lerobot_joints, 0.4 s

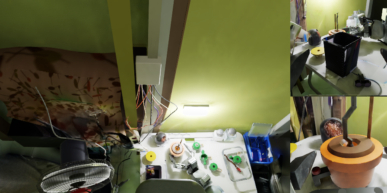R joints -78 47 -7 94 26 29 1, 409 -113 38, 82 56 -11, 57 -82 1, 101. L joints 126 -65 -35 -116 -15 -34 37, 189 96 127, 67 -74 -9, -74 -67 0, 101. Camera 15 54 1300, 49 1 -87, 2 -100 0
{"right_j1.pos": -77.9, "right_j2.pos": 46.5, "right_j3.pos": -7.0, "right_j4.pos": 94.1, "right_j5.pos": 26.5, "right_j6.pos": 28.7, "right_j7.pos": 0.6, "right_grip.pos": 100, "left_j1.pos": 125.8, "left_j2.pos": -64.7, "left_j3.pos": -34.9, "left_j4.pos": -115.8, "left_j5.pos": -14.6, "left_j6.pos": -34.4, "left_j7.pos": 36.5, "left_grip.pos": 99}

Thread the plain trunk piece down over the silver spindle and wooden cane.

{"right_j1.pos": -83.9, "right_j2.pos": 39.6, "right_j3.pos": -4.8, "right_j4.pos": 101.3, "right_j5.pos": 27.9, "right_j6.pos": 29.2, "right_j7.pos": 3.3, "right_grip.pos": 96, "left_j1.pos": 125.8, "left_j2.pos": -64.7, "left_j3.pos": -34.9, "left_j4.pos": -115.8, "left_j5.pos": -14.6, "left_j6.pos": -34.4, "left_j7.pos": 36.5, "left_grip.pos": 100}
